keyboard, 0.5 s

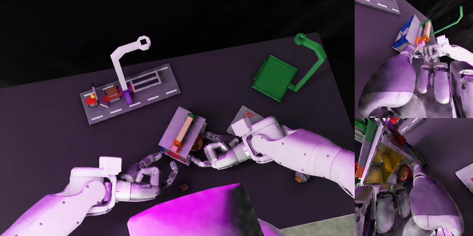R 56 1022 239, -83 24 50, 52 2 85, 51, tips -55 -63 202, -52 -125 202, -28 -77 98, -6 -78 91, 12 -85 82. L -31 919 169, 55 21 81, 83 -11 -54, 29, tips -47 78 196, -46 115 196, -26 79 99, -6 81 93, 13 87 83. Camera 1059, 0 96 30, 100 0 0

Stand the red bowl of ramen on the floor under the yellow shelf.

R> d5 r3 s5 z3 L> z3
